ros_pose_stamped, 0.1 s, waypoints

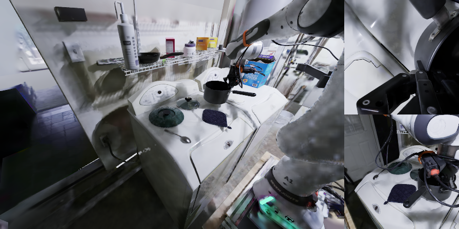R 498 -362 135, 0 0 -100, 64 77 0, 7. Camera 79 477 499, 65 -49 -58, -59 -81 1
pose: {position: {x: 0.4978, y: -0.3619, z: 0.1346}, orientation: {x: -0.337, y: -0.941, z: -0.002, w: 0.002}}
gripper: {position: 0.0072}

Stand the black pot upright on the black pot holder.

pose: {position: {x: 0.4661, y: -0.3202, z: 0.1330}, orientation: {x: -0.332, y: -0.943, z: -0.002, w: -0.001}}
gripper: {position: 0.0000}
